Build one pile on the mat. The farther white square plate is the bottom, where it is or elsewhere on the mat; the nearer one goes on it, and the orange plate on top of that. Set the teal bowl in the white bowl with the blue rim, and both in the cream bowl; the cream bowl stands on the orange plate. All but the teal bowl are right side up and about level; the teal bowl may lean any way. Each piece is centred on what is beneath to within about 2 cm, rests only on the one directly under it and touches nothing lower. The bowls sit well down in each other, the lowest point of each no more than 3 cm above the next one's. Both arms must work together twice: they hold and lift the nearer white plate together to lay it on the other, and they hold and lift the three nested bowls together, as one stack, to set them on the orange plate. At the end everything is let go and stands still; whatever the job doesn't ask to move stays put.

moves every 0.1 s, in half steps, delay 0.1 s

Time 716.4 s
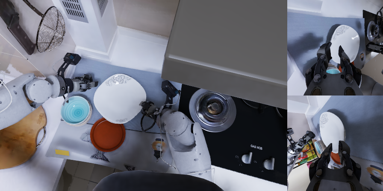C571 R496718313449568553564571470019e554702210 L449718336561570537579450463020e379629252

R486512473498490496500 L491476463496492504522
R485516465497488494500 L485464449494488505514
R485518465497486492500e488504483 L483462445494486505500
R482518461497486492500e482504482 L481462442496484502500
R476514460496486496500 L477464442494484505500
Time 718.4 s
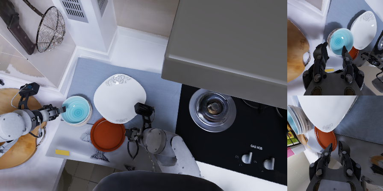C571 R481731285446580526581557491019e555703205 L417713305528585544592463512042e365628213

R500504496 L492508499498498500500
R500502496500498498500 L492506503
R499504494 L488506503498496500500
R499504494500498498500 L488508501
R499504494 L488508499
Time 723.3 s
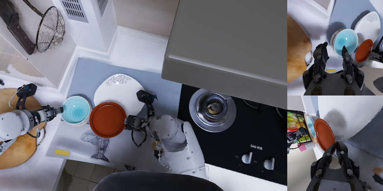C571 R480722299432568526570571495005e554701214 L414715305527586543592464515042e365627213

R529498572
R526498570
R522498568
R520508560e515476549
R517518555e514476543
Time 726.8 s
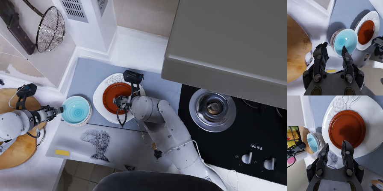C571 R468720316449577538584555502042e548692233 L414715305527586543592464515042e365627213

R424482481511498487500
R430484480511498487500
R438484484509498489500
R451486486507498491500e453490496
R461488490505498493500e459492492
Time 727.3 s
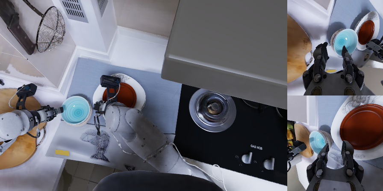C571 R455717313459579545590544506042e539689234 L414715305527586543592464515042e365627213

R463492485502498496500
R471494489
R475494492504498498500
R482492496
R488494495
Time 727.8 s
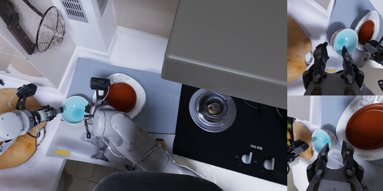C571 R449717311461579546591541508042e533687234 L414715305527586543592464515042e365627213

R488494497502500498500
R486496497e477496492
R482492496502500498500e475496490
R481496492
R487496493
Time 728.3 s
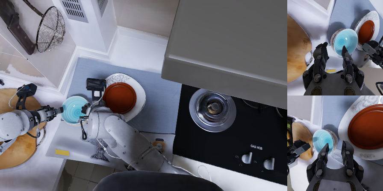C571 R446716310463579548592539508042e530686233 L414715305527586543592464515042e365627213

R494498497
R496498498
R496498498
R496498498
R496498498
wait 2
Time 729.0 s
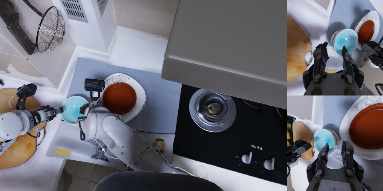C571 R445716310462579548592539508042e528686232 L414715305527586543592464515042e365627214

hold
R490516503502490498500 L504520502500498502500
R482534506502480498500 L508540503
R484546505500486498500 L514552499
R488544505 L512550501
R488538497 L512542501
R487536493 L512536499
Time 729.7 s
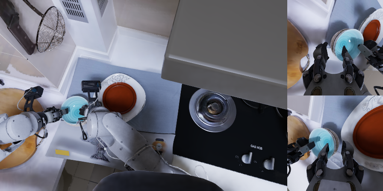C571 R442725311459579545591538517042e527685232 L416725306526586544592464516042e365628220

R492522497500498500460 L508522499498500502460
R496510496500498500460e511498509 L502510498498500502460
R500500500500500502471e513498511 L500502500500500500472
R504500502500498500489 L502500502502500500488
R502500500500500500489 L500502502500500500488
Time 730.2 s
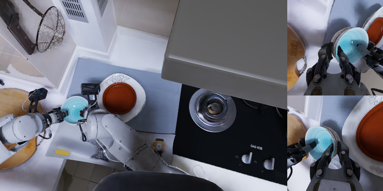C571 R440728310458579545591538517012e527685232 L418728306525586544592465516013e366628223

R500500500500500498490 L498502502500500500488
R500486500 L498488502
R500474500 L498476502
R507446507 L505448510
R515426513 L513426515
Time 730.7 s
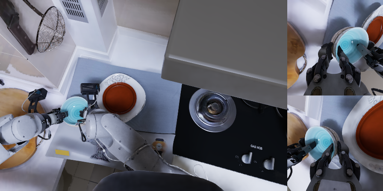C571 R441725309459581543591538516012e528685233 L418724305526587542592465517013e366628221

R511446515 L510446517
R505476510 L501476514
R500494502 L499496506
R500494502 L499496506
R500496504 L499496506
R500496504 L499496506
R500496502 L499496506
L498496504
L498498504
L496498502
R520494504 L517494507
R541490506 L537490509
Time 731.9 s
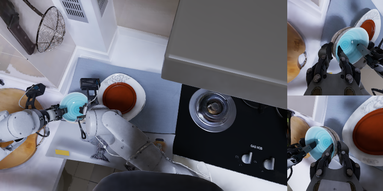C571 R444718311459580544591538517012e532684236 L421717307526587543592465516013e366628221

R557488511 L555488513
R563486512 L562486514
R566486514 L564486516
R566488516 L564486518
R566490520 L562488520
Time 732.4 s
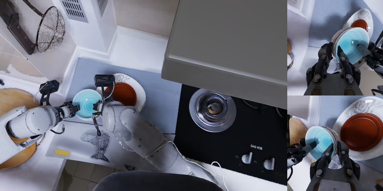C571 R459715314459580544591538517012e542687238 L436715309525587543592465517013e368628231

R564490522 L562490524500502498490
R565492526 L561492529
R563494530500500498490 L559494533
R561498533 L557498535
R557502533 L555502535e533518551
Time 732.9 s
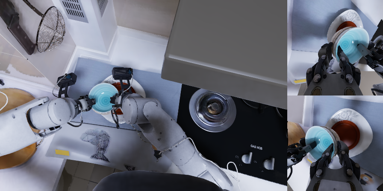C571 R474713321459580545591537517012e551688239 L451713316527586543592464516013e375629245

R551514529 L547514532e530522545
R544526524 L541526526
R530538515 L526536518
R519544508 L515542511
R508542499 L504540502
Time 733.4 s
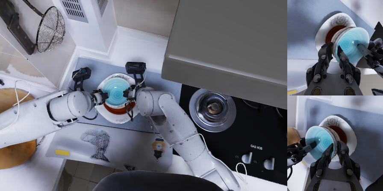C571 R483719327459579545591537518012e556688239 L461719322527586543592464515013e381633254

R504536498 L500536498
R502522498 L498522500
R500512498 L496510500
R500504498498500500528 L496502500500500500527
R500502498498500500528 L496500500500498500527
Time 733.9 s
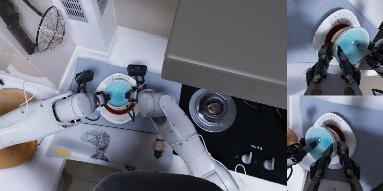C571 R484723326459580544591537517016e556689238 L461723322527586543592464515017e383635256

R500500500498500500522 L498500498500500498521
R502498500498500500505 L501500494
R508480501 L495484490
R512464501 L491466489e489474489
R523446508500502504500 L483448491500500496500e478470476
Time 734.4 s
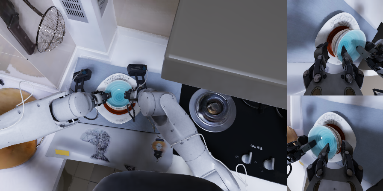C571 R484719326459580543591537517037e557688239 L459719323527586544592463516038e380633252

R529442507501502508500 L479442490499500492500
R537442511497502516500 L471444489500500482500
R541444508496500524500e545494504 L467444489504502474500
R533468509497502514500e536494503 L473470492503500486500
R523494508 L491492495
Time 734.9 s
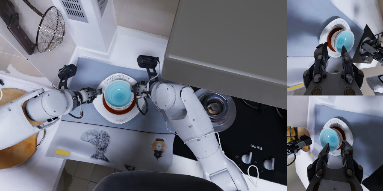C571 R491705328448575542585550516037e563687240 L451706322538580546586451515038e373628243

R504504502 L507502491
R502504500 L505502493
R502504500 L505502493
R502504500 L505502493
R502504500 L505502493
L504502496
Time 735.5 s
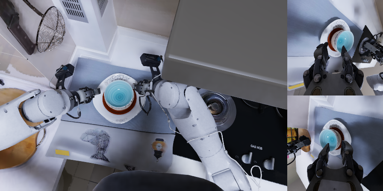C571 R492705328449575542585549516037e564686240 L452706321538580546586451515038e372628241

hold
hold
hold
hold
hold
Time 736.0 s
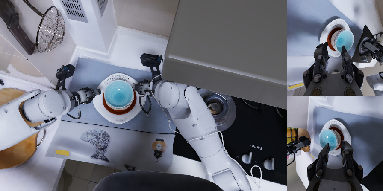C571 R492706328449575542586549516037e564686240 L452706321538580545586451514038e373628241

hold
hold
hold
hold
hold
